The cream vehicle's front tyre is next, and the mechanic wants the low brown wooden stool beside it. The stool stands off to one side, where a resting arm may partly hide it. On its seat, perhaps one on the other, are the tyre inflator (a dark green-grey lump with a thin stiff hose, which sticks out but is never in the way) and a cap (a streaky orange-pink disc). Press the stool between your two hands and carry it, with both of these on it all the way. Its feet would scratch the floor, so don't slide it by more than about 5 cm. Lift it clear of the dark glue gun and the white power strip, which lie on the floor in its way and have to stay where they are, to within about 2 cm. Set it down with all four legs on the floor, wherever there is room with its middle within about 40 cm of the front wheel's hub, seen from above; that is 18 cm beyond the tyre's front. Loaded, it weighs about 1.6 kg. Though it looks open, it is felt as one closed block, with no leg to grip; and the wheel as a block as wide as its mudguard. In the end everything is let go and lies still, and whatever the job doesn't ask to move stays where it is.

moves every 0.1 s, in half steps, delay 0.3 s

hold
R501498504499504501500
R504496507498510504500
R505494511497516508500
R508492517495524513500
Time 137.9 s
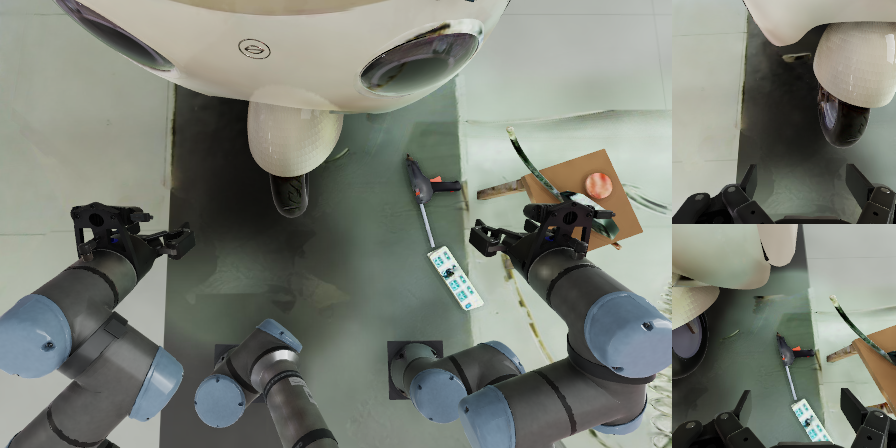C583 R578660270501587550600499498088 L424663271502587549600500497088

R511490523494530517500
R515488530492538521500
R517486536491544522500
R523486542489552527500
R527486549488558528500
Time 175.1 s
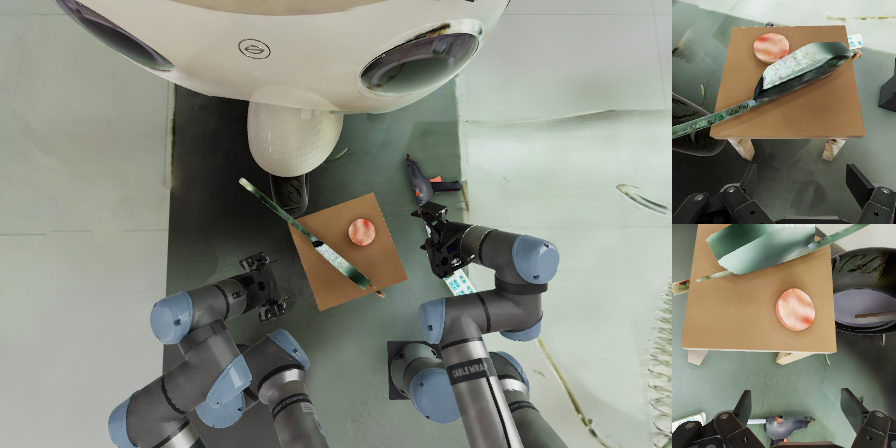C583 R553715273457586527469458585088 L473715243547587517534500406088

done
